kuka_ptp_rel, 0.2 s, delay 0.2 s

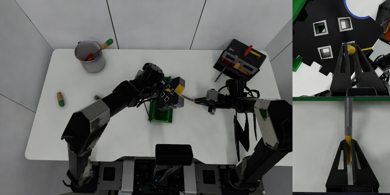R joints 4 111 -47 -2 54 -65, 327 -173 35, 23 82 -52, 97 -19 12, 10. L joints -44 114 -93 25 -6 -89, 342 -15 131, 41 -54 -73, 53 -52 68, 10. Camera 8 42 824, 39 3 -92, 3 -100 -2

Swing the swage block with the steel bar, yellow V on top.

R: PTP_REL {A1 1.14, A2 -1.54, A3 -2.83, A4 4.76, A5 -2.94, A6 -0.19}
R: GRIP(0.0)
L: PTP_REL {A1 1.63, A2 -1.62, A3 4.09, A4 -4.02, A5 -2.81, A6 -0.40}
L: GRIP(0.0)
